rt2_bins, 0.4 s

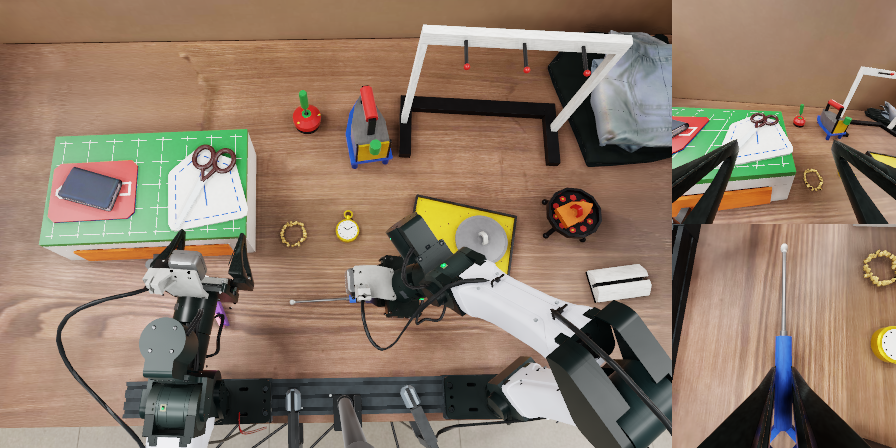R 176 -31 39, -3 53 -85, 100 4 -1, 16. L 241 224 196, 99 -13 -6, -12 -98 13, 95. Camera 25 35 903, 32 0 -95, -2 -100 0

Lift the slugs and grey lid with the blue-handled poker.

0 133 111 136 129 130 74 255 128 128 128 128 128 128 0
